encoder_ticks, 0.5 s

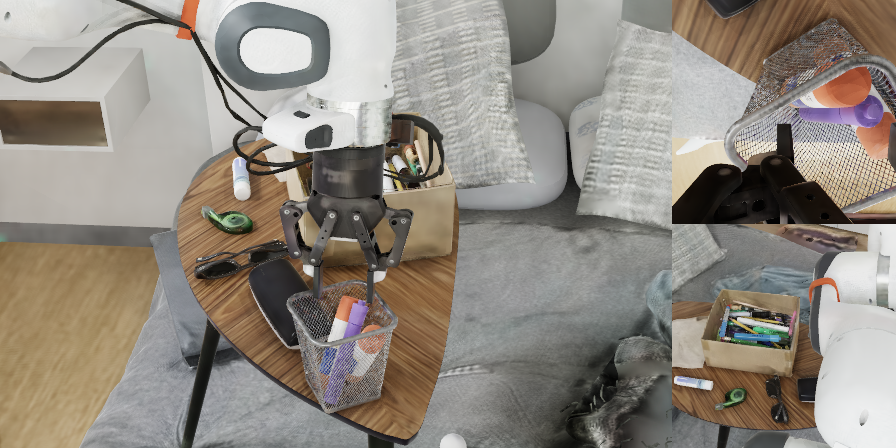R joints -8 33 5 -74 -16 102 103, 700 -107 122, -4 -21 -98, 98 -20 0, 54. Camera 656 -1123 820, 3 86 -52, 100 -4 -1
1962,2423,2100,1211,1869,3211,3220,54

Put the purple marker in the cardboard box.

1964,2422,2099,1210,1857,3214,3236,54
